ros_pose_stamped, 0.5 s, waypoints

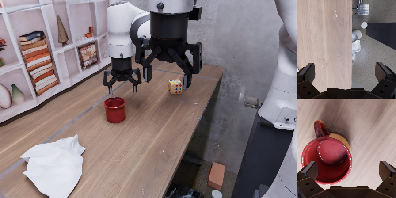R 590 24 118, 1 2 -100, -83 -56 -1, 85. L 329 245 308, 1 -2 -100, -100 1 -1, 85. Camera 178 663 516, 37 -79 -49, -91 -42 0
right_pose: {position: {x: 0.5902, y: 0.0245, z: 0.1179}, orientation: {x: -0.883, y: 0.470, z: 0.002, w: 0.009}}
right_gripper: {position: 0.0850}
left_pose: {position: {x: 0.3285, y: 0.2451, z: 0.3084}, orientation: {x: 0.704, y: -0.710, z: 0.010, w: 0.005}}
left_gripper: {position: 0.0849}

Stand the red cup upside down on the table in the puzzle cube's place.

right_pose: {position: {x: 0.5901, y: 0.0241, z: 0.1153}, orientation: {x: -0.886, y: 0.464, z: 0.003, w: 0.001}}
